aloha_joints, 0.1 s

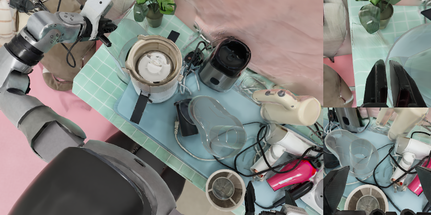R joints 14 -38 -65 -49 10 78 84, 172 -272 221, 74 33 -58, 38 -92 -3, 80. L joints -12 84 8 -6 -86 58 3, 301 290 170, 65 -10 -75, -15 -99 1, 6. Camera 100 -26 765, 15 11 -98, 59 -81 0
[-0.206, 1.460, 0.134, -0.108, -1.495, 1.017, 0.053, 0.08, 0.245, -0.657, -1.143, -0.854, 0.176, 1.358, 1.466, 1.00]

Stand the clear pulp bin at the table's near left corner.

[-0.213, 1.463, 0.124, -0.100, -1.488, 1.023, 0.050, 0.00, 0.245, -0.657, -1.143, -0.854, 0.176, 1.358, 1.466, 1.00]
